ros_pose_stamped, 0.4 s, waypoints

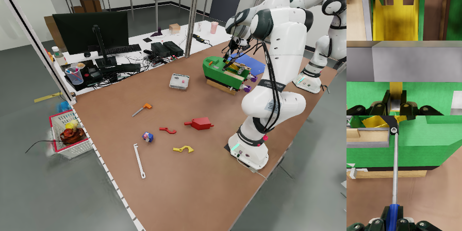R 538 -196 173, -14 65 -75, 98 22 1, 14. L 519 49 177, 17 4 -99, -23 97 0, 16. Camera -50 1170 752, 47 -48 -74, -66 -75 7
right_pose: {position: {x: 0.5383, y: -0.1958, z: 0.1725}, orientation: {x: -0.583, y: -0.730, z: -0.226, w: 0.275}}
right_gripper: {position: 0.0145}
left_pose: {position: {x: 0.5194, y: 0.0485, z: 0.1775}, orientation: {x: -0.117, y: 0.989, z: 0.011, w: 0.085}}
left_gripper: {position: 0.0163}

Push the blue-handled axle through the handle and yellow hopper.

right_pose: {position: {x: 0.5320, y: -0.1832, z: 0.1714}, orientation: {x: -0.579, y: -0.733, z: -0.222, w: 0.279}}
right_gripper: {position: 0.0004}
left_gripper: {position: 0.0000}
